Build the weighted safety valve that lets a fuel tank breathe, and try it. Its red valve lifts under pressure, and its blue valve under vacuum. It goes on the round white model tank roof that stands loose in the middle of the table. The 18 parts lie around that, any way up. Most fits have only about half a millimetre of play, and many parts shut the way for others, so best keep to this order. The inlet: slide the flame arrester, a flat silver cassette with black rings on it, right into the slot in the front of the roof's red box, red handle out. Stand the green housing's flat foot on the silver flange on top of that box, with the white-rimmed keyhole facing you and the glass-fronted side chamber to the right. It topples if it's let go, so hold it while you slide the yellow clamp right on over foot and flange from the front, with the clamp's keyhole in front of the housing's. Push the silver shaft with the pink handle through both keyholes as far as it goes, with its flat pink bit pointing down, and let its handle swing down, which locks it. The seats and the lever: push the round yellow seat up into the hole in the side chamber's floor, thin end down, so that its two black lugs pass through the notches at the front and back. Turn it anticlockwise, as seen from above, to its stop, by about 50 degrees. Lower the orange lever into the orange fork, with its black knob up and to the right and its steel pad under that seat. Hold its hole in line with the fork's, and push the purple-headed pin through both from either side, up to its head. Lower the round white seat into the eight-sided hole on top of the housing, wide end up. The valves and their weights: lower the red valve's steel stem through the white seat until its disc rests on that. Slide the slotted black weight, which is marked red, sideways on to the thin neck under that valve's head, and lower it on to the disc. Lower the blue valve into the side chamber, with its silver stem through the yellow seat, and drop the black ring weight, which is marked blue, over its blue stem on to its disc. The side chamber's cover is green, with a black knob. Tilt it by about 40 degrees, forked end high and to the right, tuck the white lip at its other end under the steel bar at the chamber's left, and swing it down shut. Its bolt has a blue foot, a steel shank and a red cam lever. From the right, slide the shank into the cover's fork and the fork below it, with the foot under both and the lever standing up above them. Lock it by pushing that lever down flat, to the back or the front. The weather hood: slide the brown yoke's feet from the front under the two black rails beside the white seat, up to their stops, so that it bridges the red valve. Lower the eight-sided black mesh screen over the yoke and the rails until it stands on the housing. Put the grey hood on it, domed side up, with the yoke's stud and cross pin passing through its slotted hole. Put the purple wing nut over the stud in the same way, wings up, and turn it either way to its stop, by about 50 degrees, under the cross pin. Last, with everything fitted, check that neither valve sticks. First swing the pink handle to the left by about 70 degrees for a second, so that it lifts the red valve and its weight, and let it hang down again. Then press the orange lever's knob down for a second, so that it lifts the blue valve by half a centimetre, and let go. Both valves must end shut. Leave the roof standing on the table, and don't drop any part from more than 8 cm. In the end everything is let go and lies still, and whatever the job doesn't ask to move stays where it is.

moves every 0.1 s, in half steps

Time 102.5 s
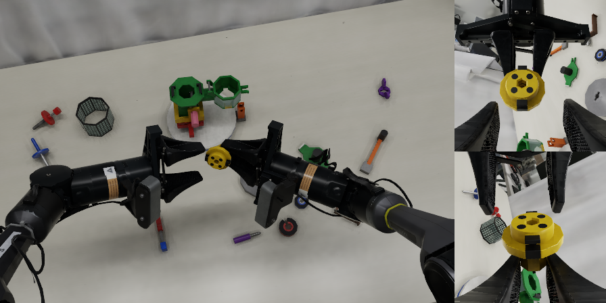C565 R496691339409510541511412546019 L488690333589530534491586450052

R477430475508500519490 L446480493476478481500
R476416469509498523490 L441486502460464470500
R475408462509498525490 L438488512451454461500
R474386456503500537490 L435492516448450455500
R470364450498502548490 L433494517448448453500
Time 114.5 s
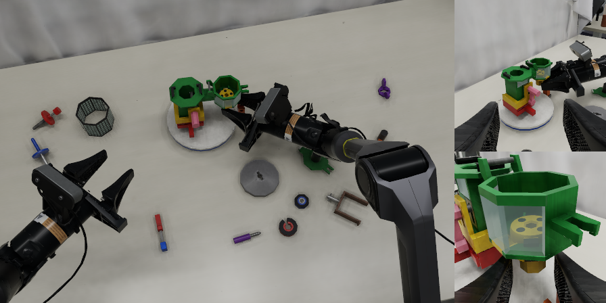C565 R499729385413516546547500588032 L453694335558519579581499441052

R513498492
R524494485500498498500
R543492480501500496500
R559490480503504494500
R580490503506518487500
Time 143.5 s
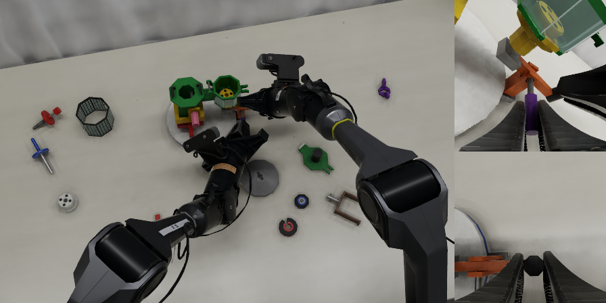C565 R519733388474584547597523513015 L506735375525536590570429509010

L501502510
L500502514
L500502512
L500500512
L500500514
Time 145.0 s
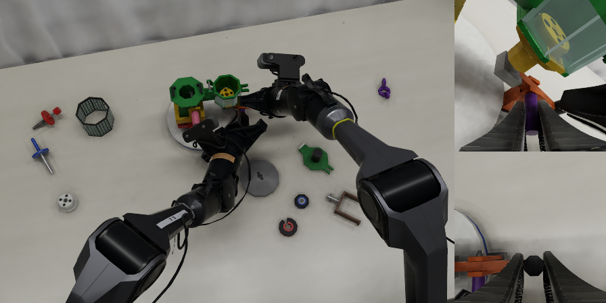C565 R520733389474584548597523513015 L505736380525536590569428509010

R498500498500498500514 L500500500500500500539
R498500498500498500514 L500500500500500500539
R498500498500498500511 L500500500500500500529
R499502494 L500500500500500500509
R499502494
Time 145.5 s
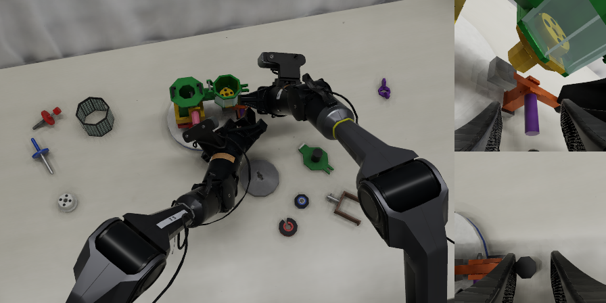C565 R520733389474583549596523513027 L505736380525536590569428509048

R499502494
R499502494
R499502494
R501502494
R503490490 L500494486
R508478485500500498500 L500488472500500498500
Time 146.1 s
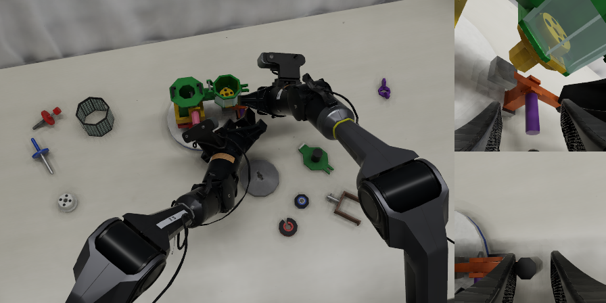C565 R520733389474584548596523513027 L505736379525537590570429510048

R513462476 L497480449500502498500
R516450470 L494470437500502498500
R519452466499490496500 L504458408490516501500
R519460464495482493500 L511450388479528503500
R515476464493468493500 L464454404464532509500
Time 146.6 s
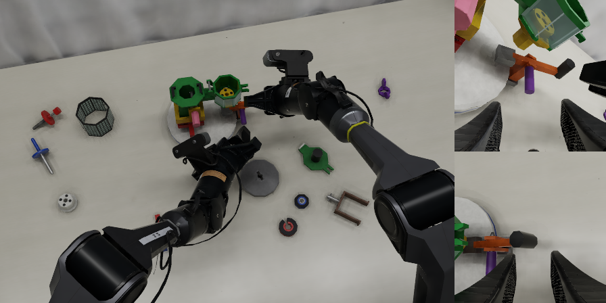C565 R522723383472584546596521520027 L502729364531544584571431510048

R507488463493460495500 L417466424452530514500
R499488464496448499500 L378484445449520519500
R491482462499440504500 L357494455451510522500
R484468466509436511500 L357502451454504524500
R478458467516434516500 L360504443456500526500
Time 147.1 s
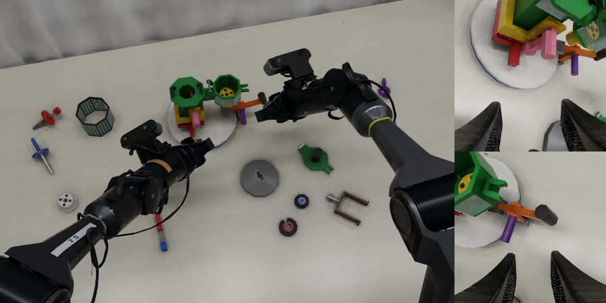C565 R521719377455583533581523554027 L478724354532572562580445523048

R473446474525432522500 L359506439458496527500
R471438478531434524500 L357506434460492527500
R472424484543436528500 L358504430462488527500
R473412490550440531500 L360504429462486525500
R478414495551450529500 L361502427462482525500
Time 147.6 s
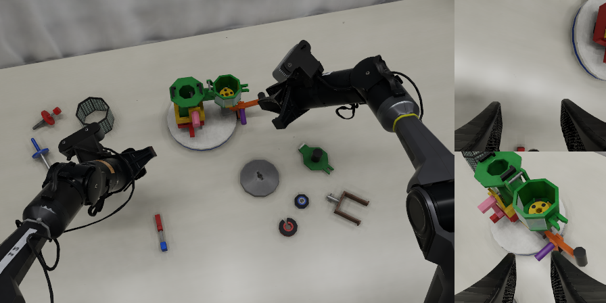C565 R516705375428564527546515588027 L448722342514590542585468541048

R484420496549460527500 L361502425460480527500
R488438498538474519500 L361510437458478527500
R492450497528482514500 L359518451456474526500
R495472495513490510500 L388532477467478522500
R497486494505494507500 L418552491474482517500
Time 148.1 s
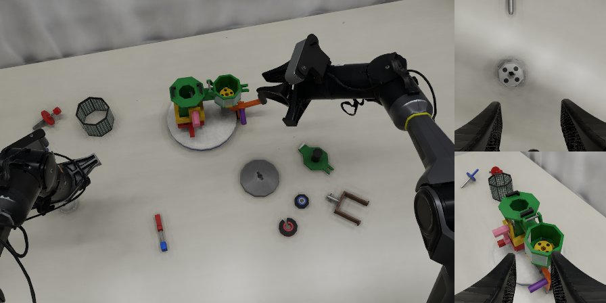C565 R515696375418550528531499595027 L422725333494598519581494558048

R497492494 L456556498483490508500
R497494494 L480548499491496505500
R497496492 L492530499
R497496492 L496516499
R499498494 L499512496
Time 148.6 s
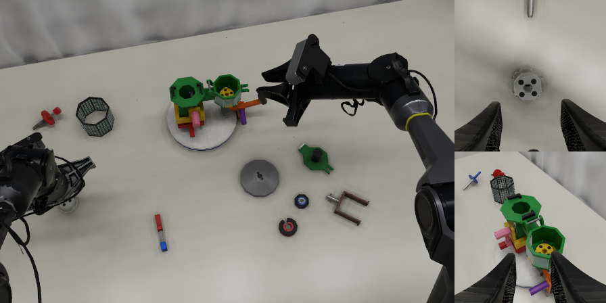C565 R514695375417549527530499595027 L418731334491599514580499560048

R499498496 L499512494
L499510494
L499510494
L499510496
L500506498
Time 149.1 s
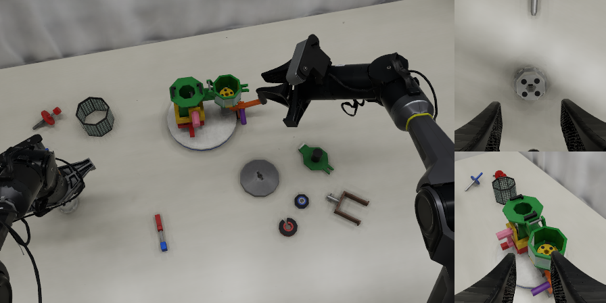C565 R514695374417548527530499595027 L418732333490599513580500561048

hold
hold
hold
L500518502498496498500
L501536504499494496500
L499544508
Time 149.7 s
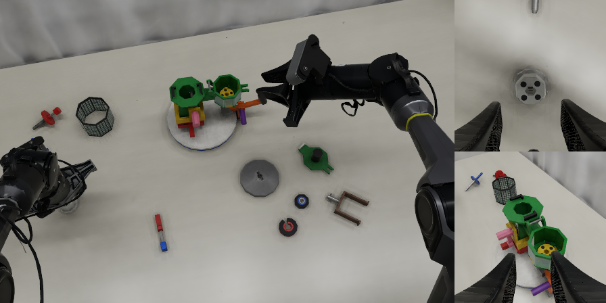C565 R514695374417548527530499595027 L418735333491599512579500561048

L495544507500498498500
L493540507
L493540507
L495530505
L495520505
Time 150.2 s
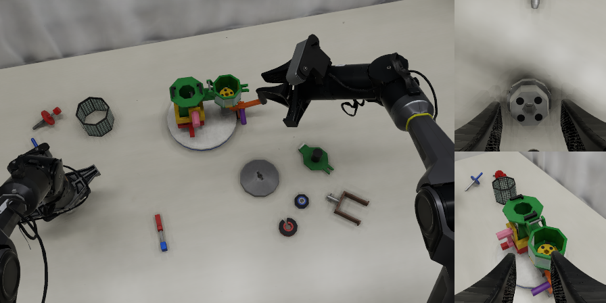C565 R514695374417548527530499595027 L418744334491599512579499562048

L496508503
L496504501
L496500501
hold
hold
hold
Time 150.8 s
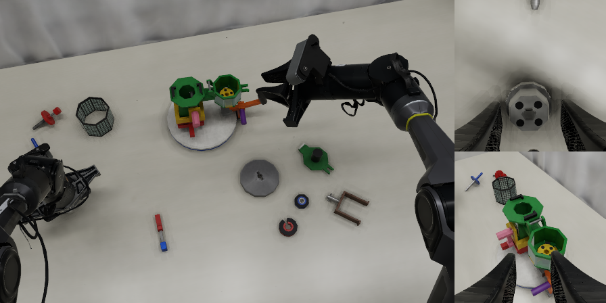C565 R514695374417548527530499595027 L417744335491599512579499562048

hold
hold
hold
hold
L500500500500500500460
L500500500500500500460
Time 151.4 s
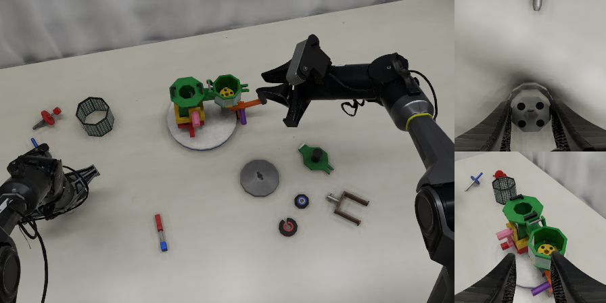C565 R514695374417548527530499595027 L417744334491599512578499562031

L500500500500500500467
L500500500500500500471
L500500500500500500471
L500500500500500500471
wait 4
R510526501498506486525 L502484500
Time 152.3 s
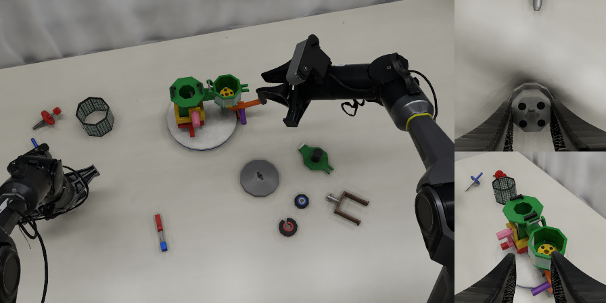C565 R514695374417549527530499595033 L417744334491599512578499562030

R518552502496512473525 L504468501500500498490
R549588511497524449513 L531450498500486484490
R575610516501532432500 L557436498500470470490
R599600529519538422500 L595438499499450449490
R612580541535540418500 L621446498497436435490
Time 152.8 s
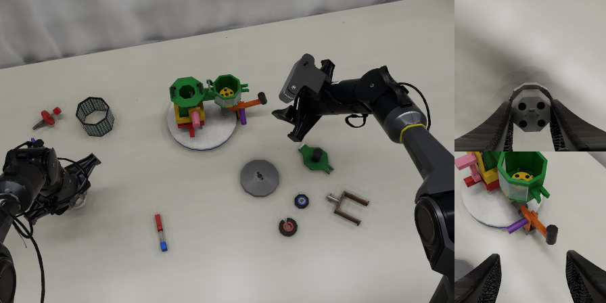C565 R527713375447575539543484589051 L425737334506599512564487576030

R594528553558530427500 L633444504494430427490
R571484558573518439500 L638438510492430422490
R510440546584494461500 L637424518491432420490
R467416534584478475500 L636412524489434420490
R455428520564474486500 L594432519493458445490
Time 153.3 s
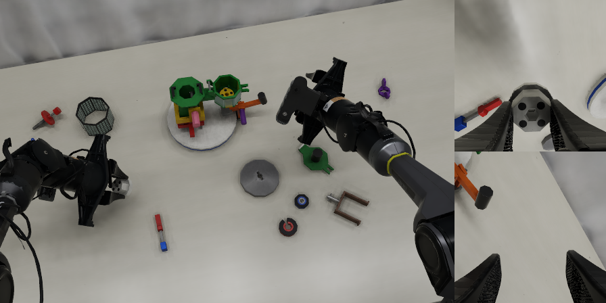C565 R535710382474562574533434567051 L450727336546587519508475596030

R424428492554462501500 L592416524492460440490
R394426466551448509500 L599398531491458432490
R369432436544436516500 L606370538489452418490
R358438414538430519500 L605352544488450412490
R367452395525430522500 L587368540490462424490
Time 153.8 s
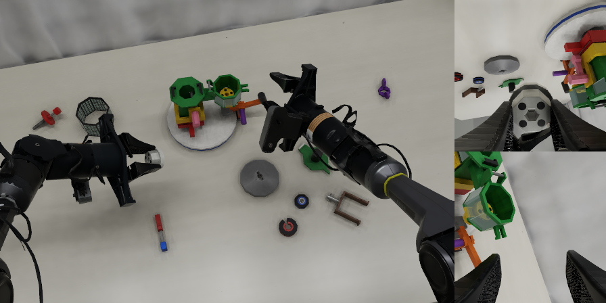C565 R516699373445537575516417553051 L467710344572561534466489593030

R375464380515430520500 L574390536492472436490
R389476368508430519500 L559432524497486459490
R398484359502430518500 L550464517501494478490
R408494391498444514500 L535482509502500488490
R415500424497458510500 L520488505501500494490
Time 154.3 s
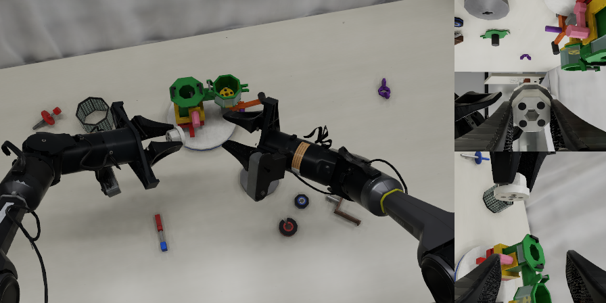C565 R496696350416528547503416555051 L476701348579547540455500589030

R434502465497476508500 L512488504
R449506491499486506500 L510486503
R466504497499492504500 L510486503
R478500497499494504500 L512486502
R484498498501496504500 L510488501
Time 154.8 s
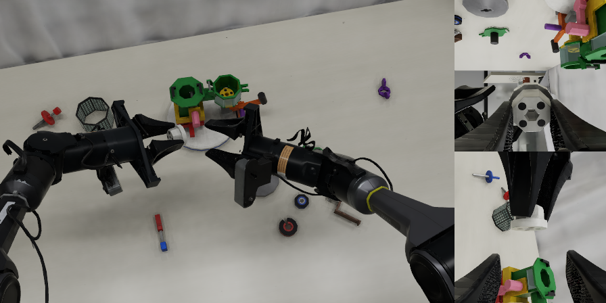C565 R490697347413527541501417556051 L477701349579546540455499589030

R486498498 L506492501
R486498496 L502494500
R486500496500494502500
R488500496
R492498497
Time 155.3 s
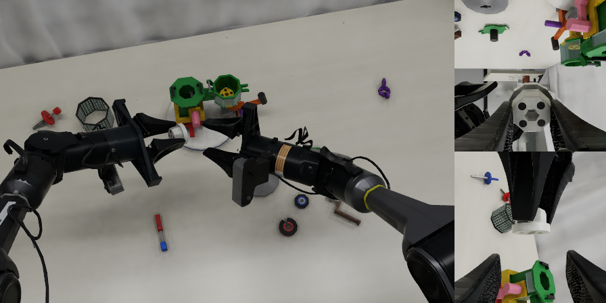C565 R489697348413526541501417555051 L477700349579545541455500589030

R495498495
R499500496
hold
hold
hold
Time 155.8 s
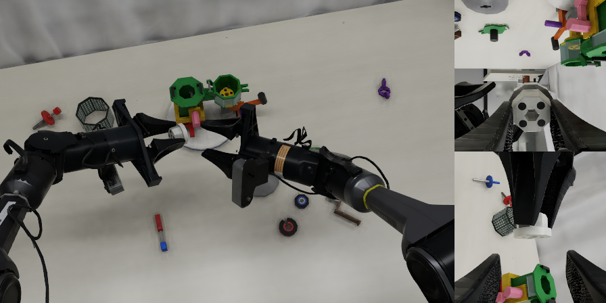C565 R489696347412526540501417555051 L477700349579545541455500589030

hold
R487504506
R472508512
R466510516
R467510520
R471512522500504500500
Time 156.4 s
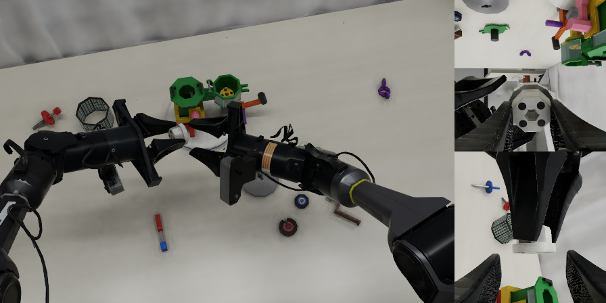C565 R482698348411525538500417556051 L478700349580545540455500589030

R473512523
R479512519
R486510516
R494506511
R501504510
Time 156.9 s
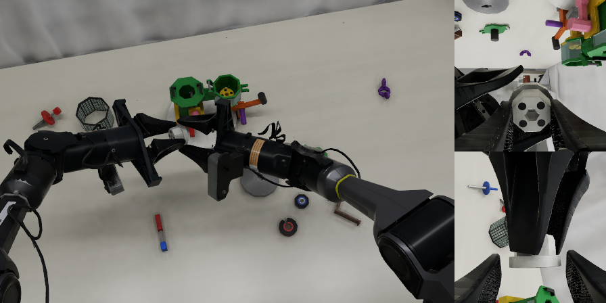C565 R478699350411524538501417556051 L478700349580545540455500589030

R503504508
R503504508
R503504508
R505504509
R503504506
R502502502
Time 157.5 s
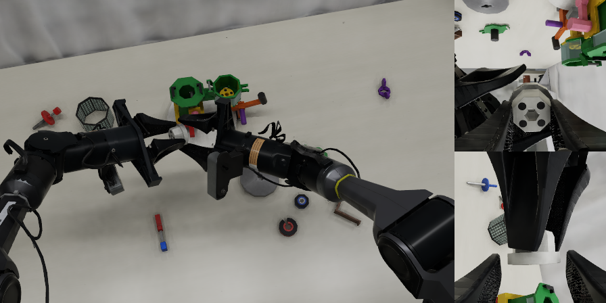C565 R479699351412525539501417556051 L478700349580545540455500589030

hold
hold
hold
R500500500500500500460
R500500500500500500460
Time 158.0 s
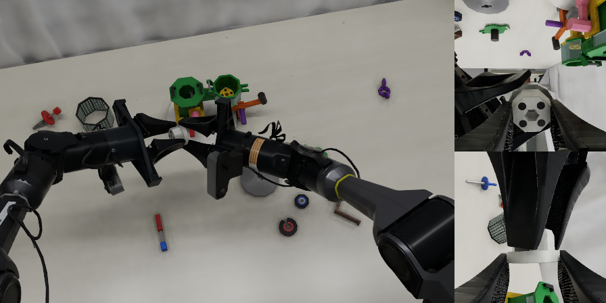C565 R479699352412525540501417556038 L478700349580545540455500589030

R500500500500500500464
R500500500500500500464
R500500500500500500464
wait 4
L500500500500500500514
L500500500500500500511
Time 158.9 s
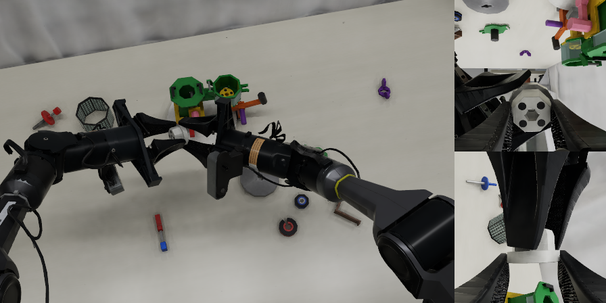C565 R479699352412525540501417556038 L478700349580545540455500589036

L500500500500500500509
hold
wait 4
L489496492
L478490487498500500500
L474490482
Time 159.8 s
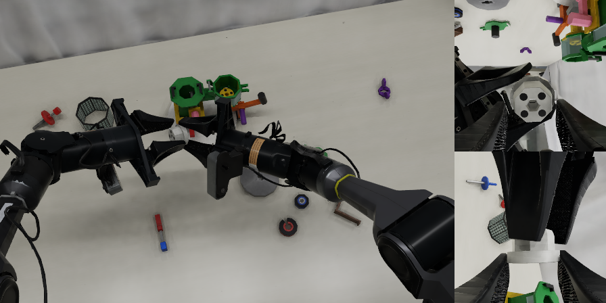C565 R479700352412525540501417556038 L477698348580544541455500589040

L468494482
L478502487
L489508490
R506492517493508505490 L480502487
R512486534487516508490 L464496479
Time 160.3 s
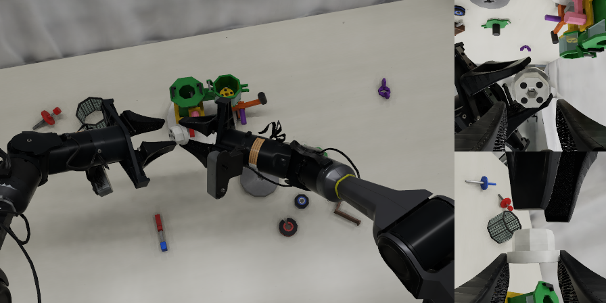C565 R479699352412525541502418557038 L473695347580544541455500589040

R521468569471534522490 L438536482502498527500
R527452598459548535490 L421580489509498552500
R537442616447558545490 L407616498516500575500
R547440619442562553490 L397630504523504588500
R548446607440558558490 L384620509528510595500
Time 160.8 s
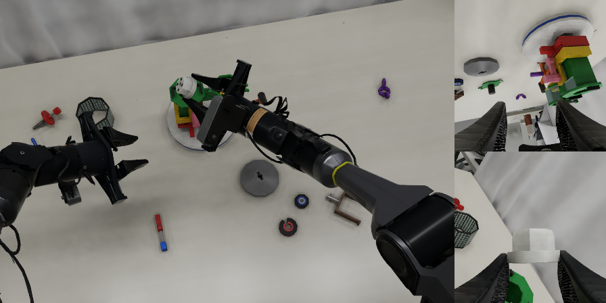C565 R483689372424519562543443570038 L457711345560567544460477589040

R547450597439556560490 L376606510529514597500
R547458585439550564490 L375582513533520597500
R548462577439548566490 L377564518535526598500
R545472569438544568490 L390540524538534596500
R544478560438542568490 L402522527540540594500
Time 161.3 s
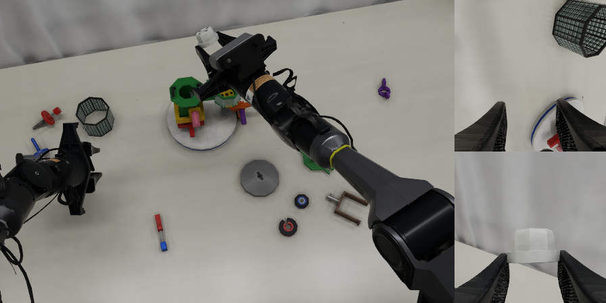C565 R492680388442520579580501560038 L433725348520581555501444583040

R537488551438540570490 L421502530542544590500
R535494543438538570490 L435488534543548588500
R528504534438534570490 L457474537545552587500
R522512529438532570490 L475462539545556583500
R515522522436530570490 L503454537548562577500
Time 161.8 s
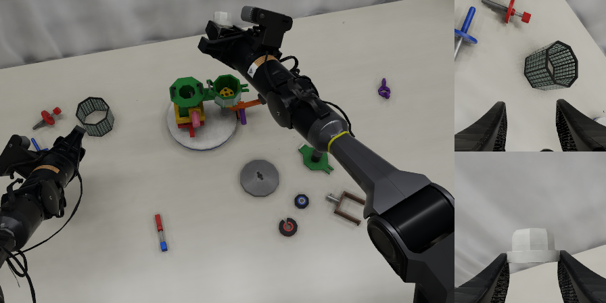C565 R496681396451530582576561523038 L422722354498568573559442556040

R510530515434530570490 L524448533549566571500
R501536508432528570490 L551444523549568567500
R496538503430526569490 L571442516552572563500
R490542497430526567490 L593442500553576558500
R485544492429524565490 L610442489555578554500
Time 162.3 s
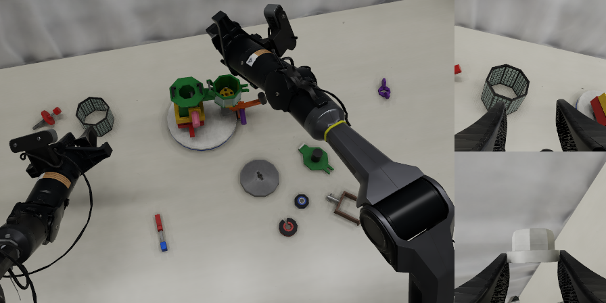C565 R495690396449545573537588472038 L432712358513543589594465503040

R480548485427524563490 L628446467554582546500
R476548481427522563490 L636448450555584540500
R475542478430522557490 L623456440547574528500
R475536478437518552490 L609464438539564521500
R476526481444516545490 L578474448529546512500
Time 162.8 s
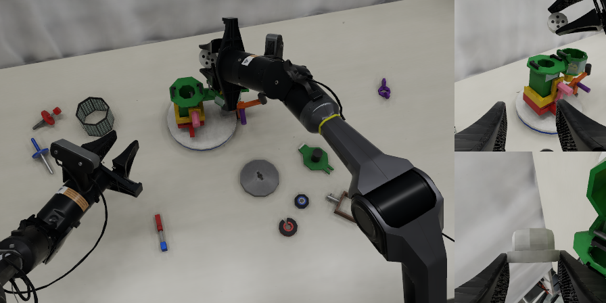C565 R489700391439555557496570429038 L454703351549524584587494451040

R478518481448514541490 L556482459521532507500
R478512483450512540490 L536488473514520502500
R478510481451512538490 L523492481508512501500
R476506481451510536490 L516494486506508499500
R476504481451510536490 L514496488504508499500
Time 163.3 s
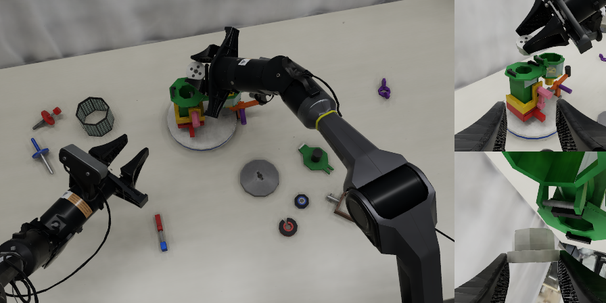C565 R482704386429555544474537411038 L459702348555520581583498444040

R477500479451510536490 L514496488504508499500
R477498479449510537490 L514496488504508499500
R482504483458508531490 L509498491504506501500
R485510488467504524490 L507500495
R495514495482502514490 L503500496
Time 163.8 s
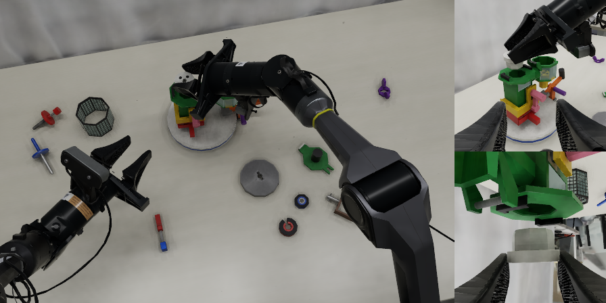C565 R477705382421551534463504407038 L460701346558518580581499441040

R500514498491500507490
R504508501
R506508501
R508508499
R508506499
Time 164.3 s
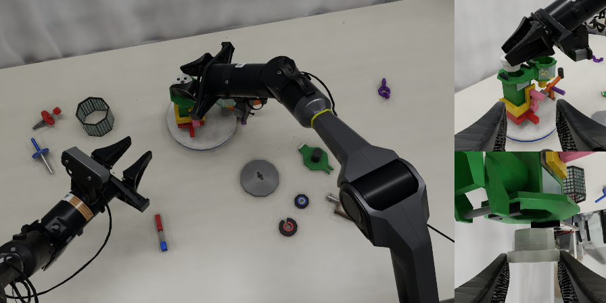C565 R476706382420550533463502407038 L460701346558518579581500441040

R508506499
R508506501
R506504499
R504502499
hold
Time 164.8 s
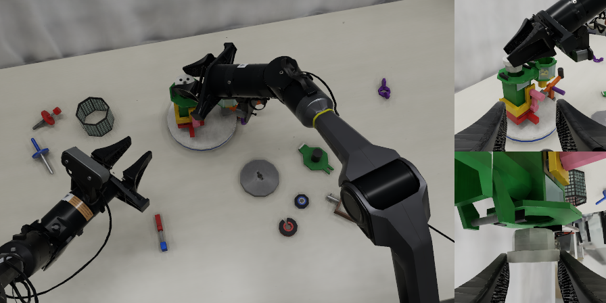C565 R478707382420550533463501407038 L460701346558518579581500441040

hold
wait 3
R502500498500498500490
R504502499500496502490
R504504499
R504506501
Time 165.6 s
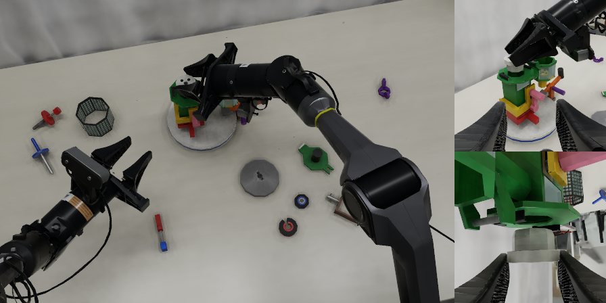C565 R478707382419550531464501407038 L460701346558518579581500441040

R502510500
R500510500
R498510500
R500508500
R500506502
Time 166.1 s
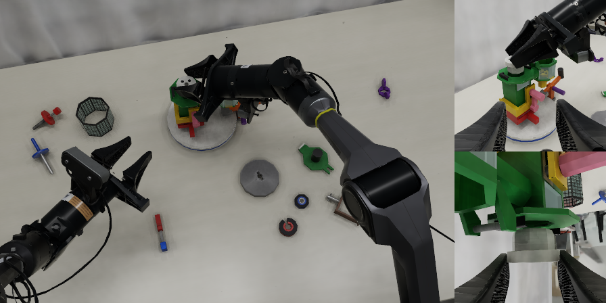C565 R478708382419549531465501406038 L460701346558518579581500441040

R500506502
R500504502
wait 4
R500500500
hold
R500502500
R500504500
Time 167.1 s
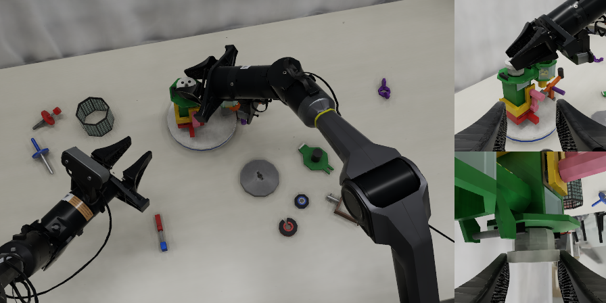C565 R478709382419550531465500406038 L460701346558518579581500441040

R500508500
R500510500
R496512497
R493514493
R493514493
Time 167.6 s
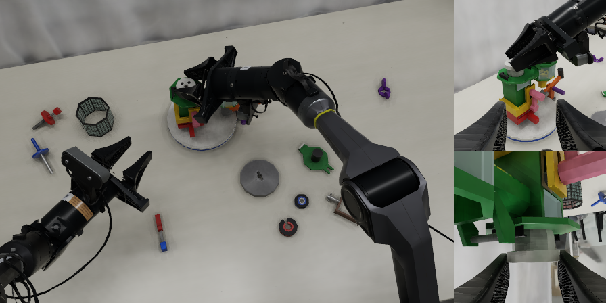C565 R478709382418549530465500406038 L460701346558518579581500441040

R495516495
R498516500
R498516500
R496514497
R496512497
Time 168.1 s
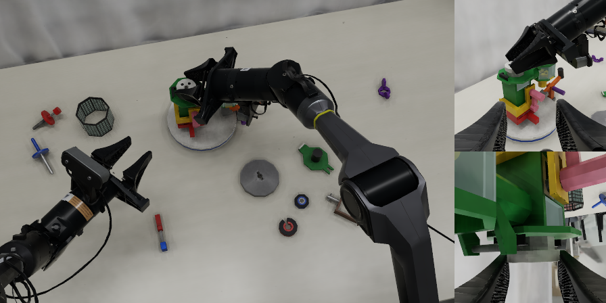C565 R478710382418549531465500406038 L460701346558518579581500441040

R496508497
R496508497
R496506497
R498506498
R498506498
R498504498
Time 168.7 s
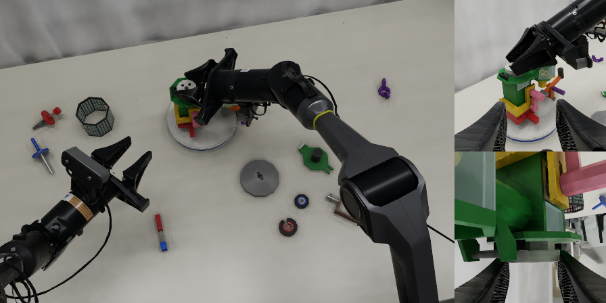C565 R478711382419549531465500406038 L460701346558518579581500441040

hold
hold
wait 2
R498500498500500500514 L500500500500500500492
R498500500500500498511 L500500500500500500492
R500498500500500500509
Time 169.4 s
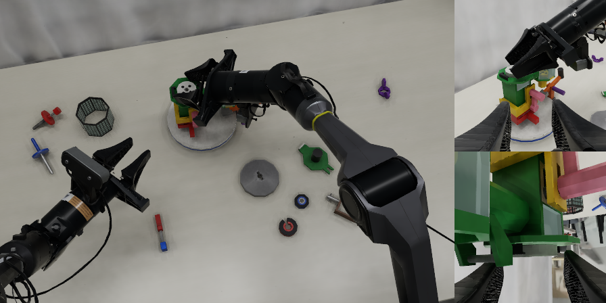C565 R478712381419550531465500406047 L460701346558518579581500441033

hold
R504498503
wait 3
R514488500 L481508524492490497500
R531478498 L463514548485480492500
R548472488504500497500 L439524581475466489500
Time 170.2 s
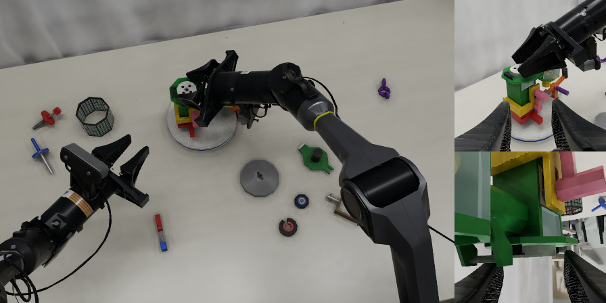C565 R480711381419550531464500407047 L459702349555520581583497444033

R559466478509496491500 L418534602466456483500
R555474463521486477500 L401540610459446476500
R547486452531480466500 L393542609457442472500
R547496448536474458500 L389542602456438468500
R549500452538474455500 L388542594456436464500
